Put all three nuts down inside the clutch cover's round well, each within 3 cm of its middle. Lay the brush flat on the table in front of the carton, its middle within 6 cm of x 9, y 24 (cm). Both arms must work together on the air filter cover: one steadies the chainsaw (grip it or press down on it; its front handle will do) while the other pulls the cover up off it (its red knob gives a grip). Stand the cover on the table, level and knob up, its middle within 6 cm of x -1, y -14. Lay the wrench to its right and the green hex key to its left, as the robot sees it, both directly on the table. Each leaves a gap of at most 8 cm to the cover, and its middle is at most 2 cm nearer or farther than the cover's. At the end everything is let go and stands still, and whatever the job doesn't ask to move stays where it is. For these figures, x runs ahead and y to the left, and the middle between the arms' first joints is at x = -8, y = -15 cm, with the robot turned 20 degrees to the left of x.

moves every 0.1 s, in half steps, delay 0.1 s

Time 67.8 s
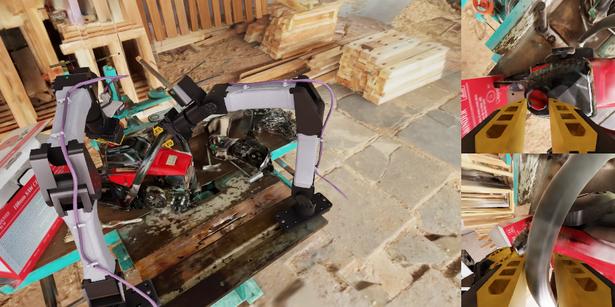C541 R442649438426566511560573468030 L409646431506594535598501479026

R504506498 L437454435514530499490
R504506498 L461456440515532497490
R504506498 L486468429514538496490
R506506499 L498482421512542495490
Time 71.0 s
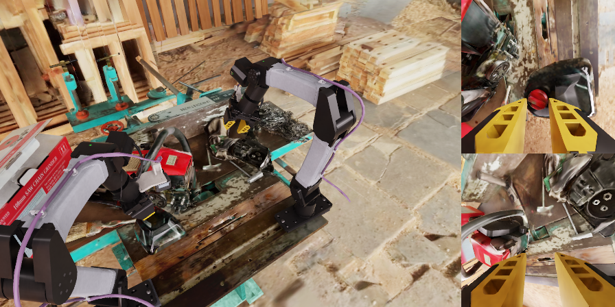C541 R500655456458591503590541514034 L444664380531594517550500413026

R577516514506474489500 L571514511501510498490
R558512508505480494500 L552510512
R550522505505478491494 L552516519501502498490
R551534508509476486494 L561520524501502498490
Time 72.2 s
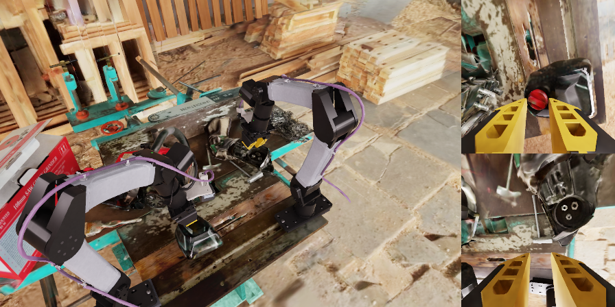C541 R516677457485599506585510551025 L470681386529595510538498408026

R461560532543500494500 L526532532507498495490
R459562531541502495500 L521528525505498494490
R467556530532506495500 L519528521505498494490
R475550531524510496500 L516528518505498494490
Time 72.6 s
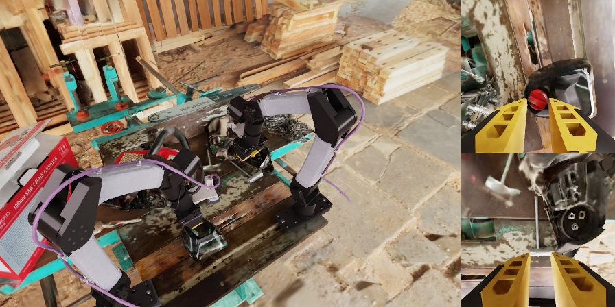C541 R512687457492598519580495560025 L473687389529595511539499408026

R483542527517512498500 L514526514504500495490
R487534523513510500500 L513520513
R492530516508510499500 L513516513504500495490
R494526511504510501500 L511512512504500495490
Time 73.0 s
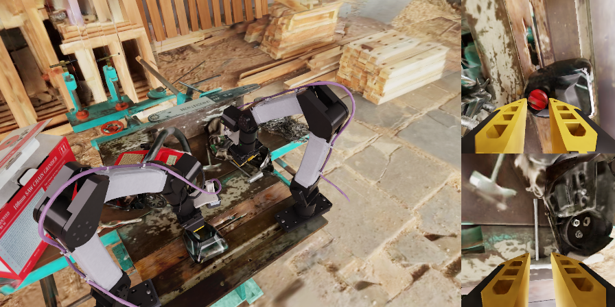C541 R510694458497597524579487560025 L473692389530595511540499408026

R496526507503510500500 L511512512
R498524506502512501500 L510512510
R499526504500512500500 L511514509
R499526504500512500500 L509514508
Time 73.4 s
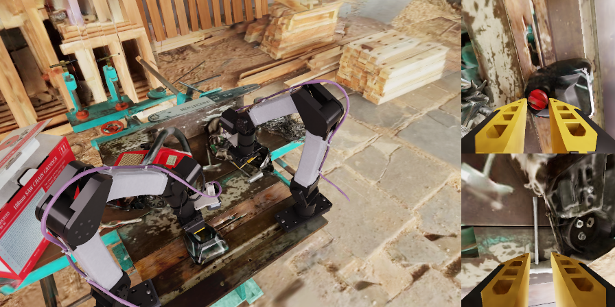C541 R511696459500597523579486560025 L473695390530595512540499408026

R497520503502510501500 L511510509
R495514506505510504500 L508504509
R495508506505510504500 L508502506
R496508507505510504500 L505502504
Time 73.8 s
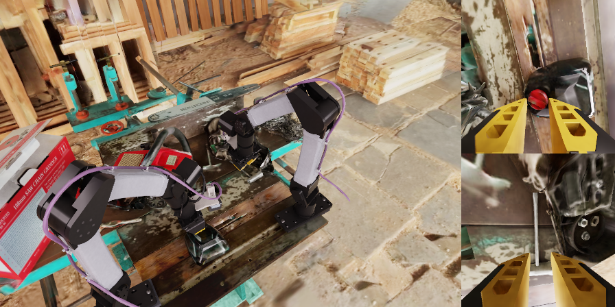C541 R511698458502598521578485560025 L474696390531594513540500408026

R498508506503510505500 L505502504
R495508506503510505500 L505502504
R495508506503510505500 L505502504
R496508507503510505500 L505502504
R495508506503510505500 L506502502
R495508506503510505500 L505502504
R495508506503510505500 L506502502
R495506506503510505500 L504502501
R495506506505510507500 L504502501
R498506506503510505500 L504502501
R499506504505508504500 L504502501
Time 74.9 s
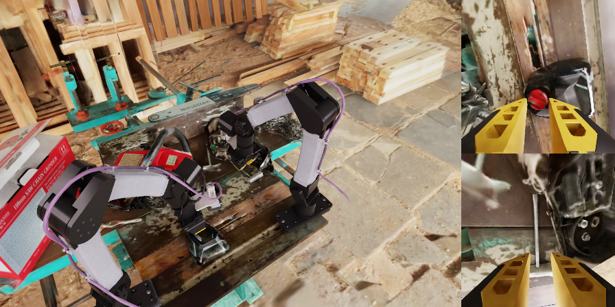C541 R510699459502598522579485559025 L474696391531594514540500408026

R499506504503508503500 L504502501
R500506503503508503500 L504502501
R500506503503508503500 L504502501
R500506503503506503500
R500506503503506503500
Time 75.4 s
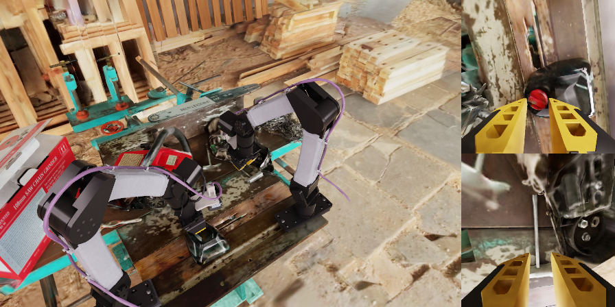C541 R510699459502598522580485559025 L474696391531594514540500408026

R500506503503506503500
R500506503503506503500
R500506503503506503500
R500506503503506503500
R500504503503506503500
R497502503
R497500503
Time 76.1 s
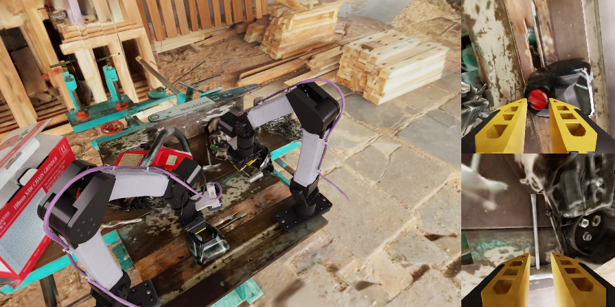C541 R511700459502597523581485557025 L474696391531594514540500408026

hold
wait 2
R500506497498500499500
R498510496495500496500
R497512495495500496500
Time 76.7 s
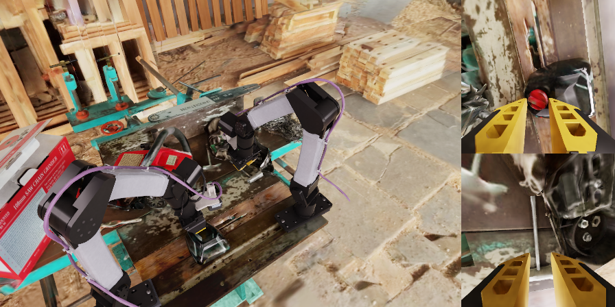C541 R510700459501597523581485556025 L474696391531594514540501408026

R498514493494500495500
R497512495495498496500
R497510497
R500512497495500496500
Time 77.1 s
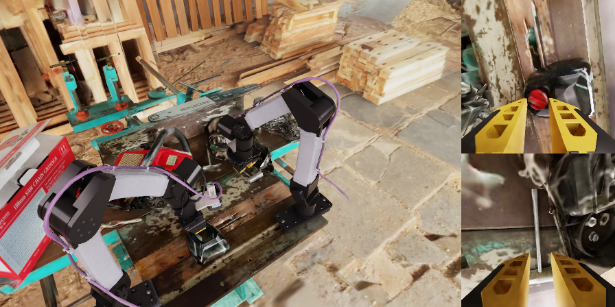C541 R511702458504598521581484557025 L474696391531594514540501408026

R500512497495500496500
R501512496495500496500
R501512496495500496500
R501512496495500496500
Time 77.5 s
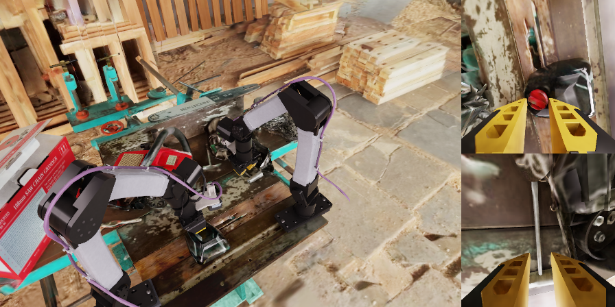C541 R511704457507598519580484557025 L475696391531594514540501408026

R501514496494500495500
R501512496494500495500
R501512496495500496500
R501508496495498496500
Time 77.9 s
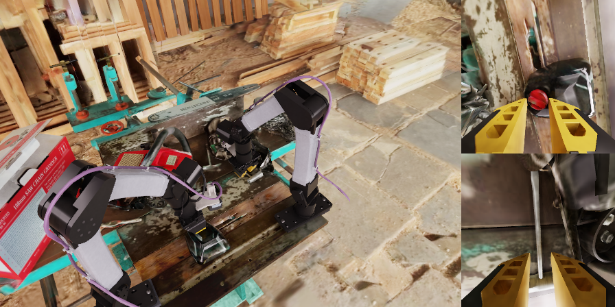C541 R512707457509598517580483557025 L475696391531594514540501408026

R500500500500500500500
hold
R500498500
R501496498
R501494498
R501492498
R501490498
R500488497
R498488499
R498488499502500501476 L500502497497500500517
R500490500502500501476 L500502497497500500517
R500490500502500501492 L500502497497500500515
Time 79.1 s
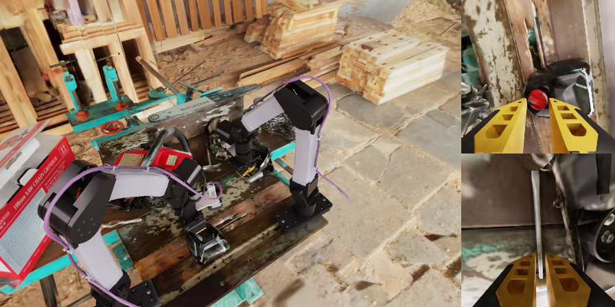C541 R512707457509598517580483557007 L475696391532594514540501408034

R498490499500500500495 L499500494
R498490499499500502495 L499500494
R498490499499500502495 L499500494
R505478484 L496474492
R515466469 L495450491
R519432448 L480416484497496500500
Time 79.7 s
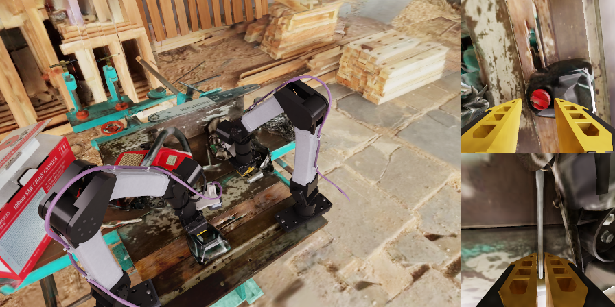C541 R512706456509598517580483557006 L475696391531594514540500408042

R522404432 L467386481501492498500
R517410419 L446394474503482497500
R515428409497502495495 L430420469503474497500
R512444409495504493495 L418452464497468500500
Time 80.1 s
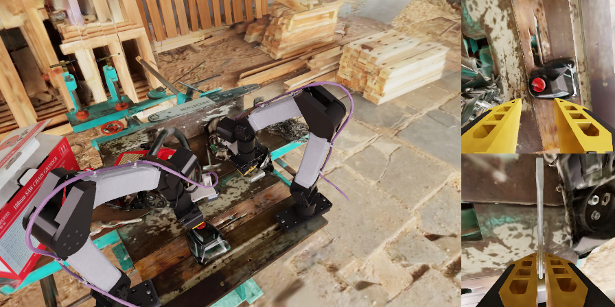C541 R512696447506598519579484559006 L471683389532594516543501410042

R512452409497508495495 L413472457495466503500
R513456412498510496495 L412482456495464503500
R511458411500512497495 L410482455496464505500
R514464411500520497495 L408482458498462506500
